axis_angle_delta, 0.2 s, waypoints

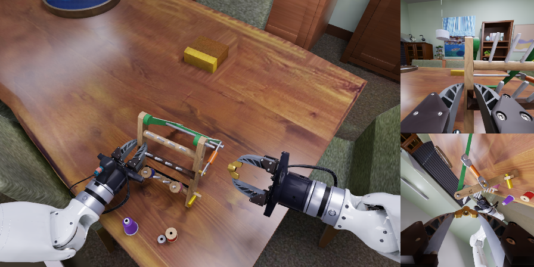R 406 14 233, 19 97 -15, -66 1 -75, 44. L 453 300 148, 97 -22 2, -22 -97 0, 16. Camera 84 6 804, 56 18 -81, 30 -95 0

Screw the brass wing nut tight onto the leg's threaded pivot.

right position: 1.1 0.8 1.6; rotation: 0.90 -0.38 0.22 9.2; gripper: 0.0
left position: 0.0 0.0 -0.1; rotation: -0.44 -0.88 -0.16 0.4; gripper: 0.0
